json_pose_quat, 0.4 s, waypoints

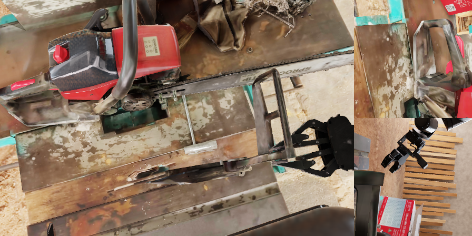R 228 -140 239, 10 99 -6, 99 -9 11, 15. L 253 336 109, 78 -20 -59, -25 -97 0, 107. Camera 183 50 758, 28 -8 -96, -27 -96 0
{"right": {"position": [0.228, -0.140, 0.239], "rotation": [0.432, -0.511, -0.519, -0.532], "gripper": 0.015}, "left": {"position": [0.253, 0.336, 0.109], "rotation": [0.058, 0.885, -0.113, 0.447], "gripper": 0.107}}

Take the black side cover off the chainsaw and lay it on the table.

{"right": {"position": [0.226, -0.038, 0.225], "rotation": [0.470, -0.651, -0.331, -0.496], "gripper": 0.000}}
